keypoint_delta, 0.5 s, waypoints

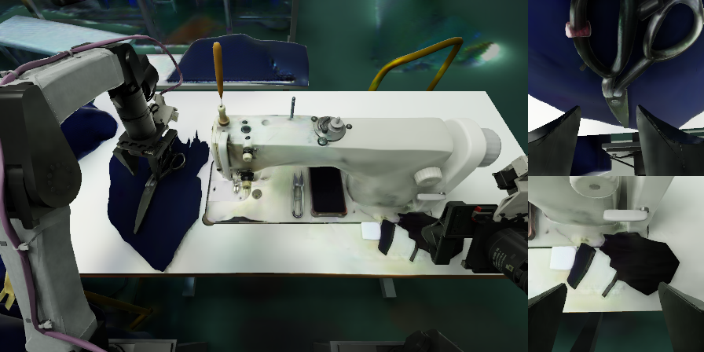R 317 422 148, 2 60 80, 100 -2 -1, 87. L -275 511 323, -4 99 -15, 97 1 -22, 52. Camera 558, 0 86 52, 100 1 0

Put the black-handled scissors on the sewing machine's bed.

R500500500496500500505500500 L501530498498496488507499487
